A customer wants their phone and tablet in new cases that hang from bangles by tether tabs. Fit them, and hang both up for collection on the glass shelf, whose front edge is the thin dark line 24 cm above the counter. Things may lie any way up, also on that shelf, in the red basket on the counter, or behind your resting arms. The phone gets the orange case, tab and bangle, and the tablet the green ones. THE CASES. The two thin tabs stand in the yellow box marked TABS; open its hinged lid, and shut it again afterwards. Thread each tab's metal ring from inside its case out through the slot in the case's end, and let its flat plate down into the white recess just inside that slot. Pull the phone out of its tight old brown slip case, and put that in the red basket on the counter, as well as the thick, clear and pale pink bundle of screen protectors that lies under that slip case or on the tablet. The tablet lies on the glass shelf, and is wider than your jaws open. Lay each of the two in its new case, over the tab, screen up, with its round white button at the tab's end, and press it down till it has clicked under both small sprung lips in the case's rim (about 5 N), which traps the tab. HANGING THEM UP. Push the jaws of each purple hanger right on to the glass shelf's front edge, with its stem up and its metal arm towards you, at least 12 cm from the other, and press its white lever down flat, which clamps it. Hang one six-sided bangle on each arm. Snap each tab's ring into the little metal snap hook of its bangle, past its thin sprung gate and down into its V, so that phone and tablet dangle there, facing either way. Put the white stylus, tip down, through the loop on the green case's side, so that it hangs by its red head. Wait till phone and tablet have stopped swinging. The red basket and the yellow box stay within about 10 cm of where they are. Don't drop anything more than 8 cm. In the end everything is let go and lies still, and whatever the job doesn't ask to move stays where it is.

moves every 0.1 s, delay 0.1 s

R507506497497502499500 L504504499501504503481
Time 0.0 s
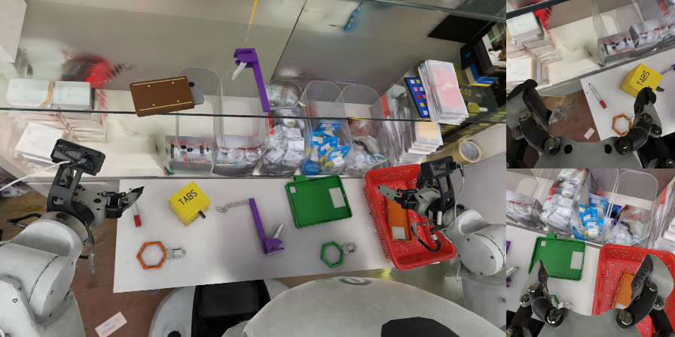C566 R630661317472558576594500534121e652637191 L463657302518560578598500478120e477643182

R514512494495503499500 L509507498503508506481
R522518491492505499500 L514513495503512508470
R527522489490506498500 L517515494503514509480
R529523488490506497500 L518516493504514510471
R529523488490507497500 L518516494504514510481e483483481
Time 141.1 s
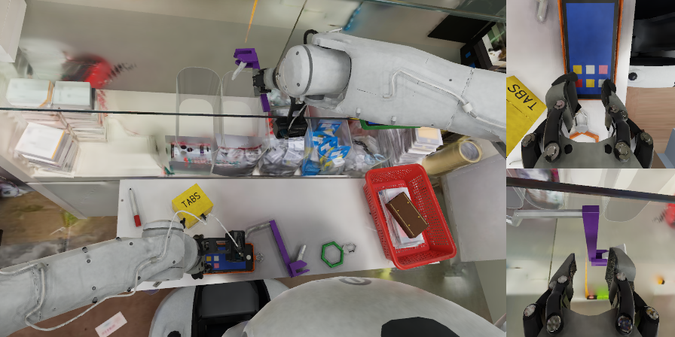C566 R539645362487586549403499476043e606556290 L519707268541591504508500400031e431611236

L500506498
L500506499
L500506499
L500506499
L499507498
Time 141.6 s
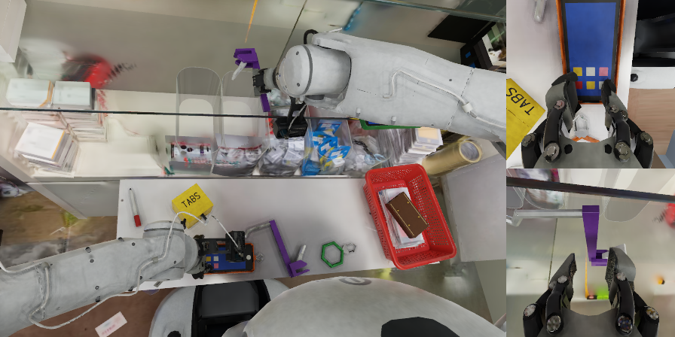C566 R539645362487586549403499476043e606556290 L519709268542591504508501400031e431612236

L500500500
L500500500500500500500
hold
hold
hold
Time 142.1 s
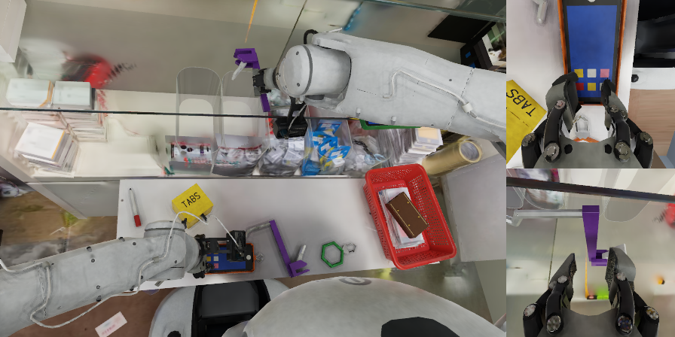C566 R539645362487586549403499476043e606557290 L520709268542591504508501400030e431612236

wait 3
R500504501500500500495 L499493499
R499508502500500500495 L499487499
R500508502 L501485502
R500507502 L502486504
R500506502 L501488503
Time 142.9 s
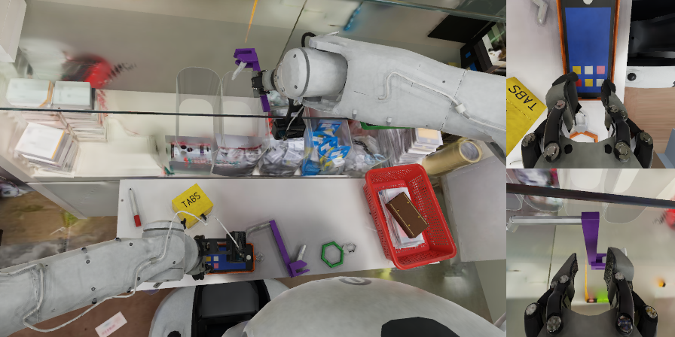C566 R539648363487586549403499476039e605558291 L519705267542591503508500400030e430610235

R499506502 L501489503
R499505502 L501491504
R500505501 L501492504
R500504501e495499499 L500492503
R500504501e494499499 L500494503
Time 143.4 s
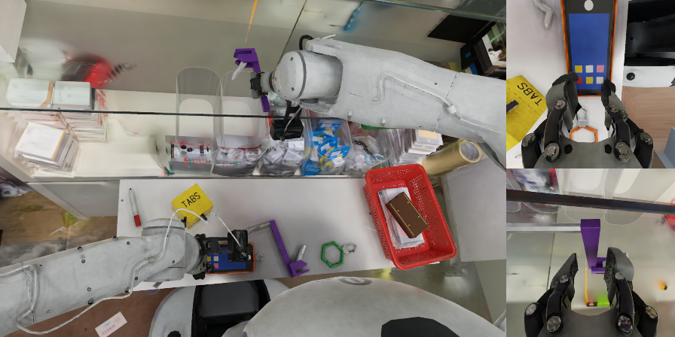C566 R539651363486587548403498476039e604560291 L519701267542591503508500400030e429609235

R501503503 L501496503
R501500502500500500487 L501498503
R500500500500500500487 L501498503
R500500500500500500491 L501498503
L501498503
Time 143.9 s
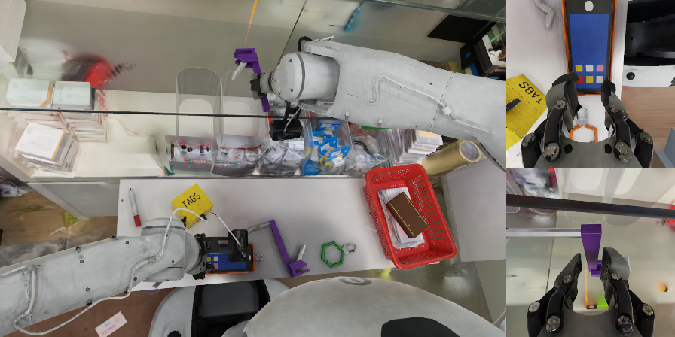C566 R539651364487586549403499475026e603560291 L519701267542591503508500400030e429608235

L501498503
L501498502
hold
R500500500500500500488
R500500500500500500488
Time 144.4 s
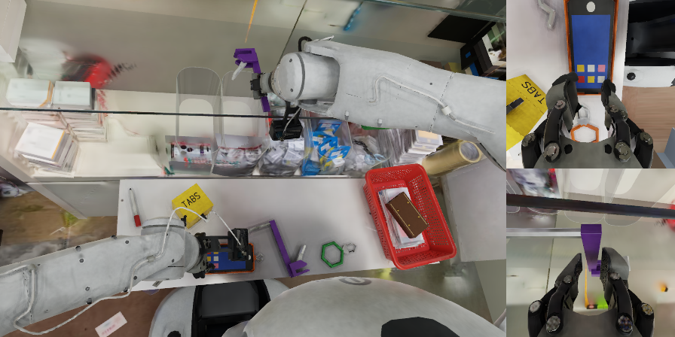C566 R539651364487586549403499475021e603560291 L519701268542591504508501400030e429608235

R500500500500500500492
hold
hold
hold
R500500500500500500489
hold
